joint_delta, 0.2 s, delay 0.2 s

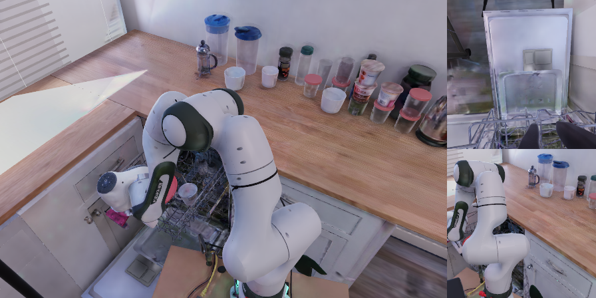R joints 44 35 23 -126 -63 147 8, 207 475 -168, 25 -7 -97, 37 93 2, 28. Camera -370 47 871, 69 13 -71, 19 -98 0

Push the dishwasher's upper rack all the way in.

R515507450525440455492501
